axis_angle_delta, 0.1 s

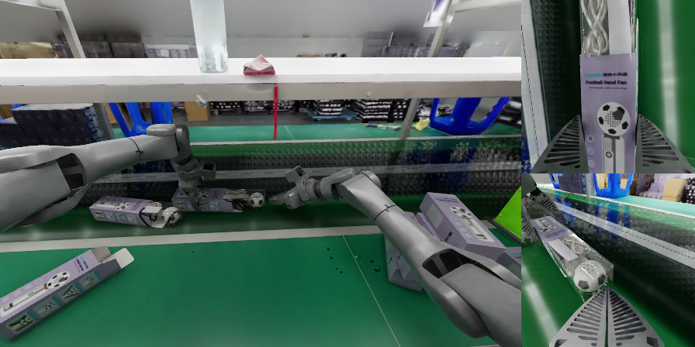R 559 -15 38, 53 61 -59, 75 -66 0, 0. L 573 278 38, 34 -1 -94, -94 2 -34, 92. Base. Camera -118 31 577, 85 0 -52, -1 -100 0

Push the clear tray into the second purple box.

right position: -0.1 1.8 0.1; rotation: -0.10 0.10 0.99 2.4
left position: 0.0 0.0 0.5; rotation: -0.75 0.23 -0.62 0.1; gripper: 7.8
base: 0.0 0.0 0.0
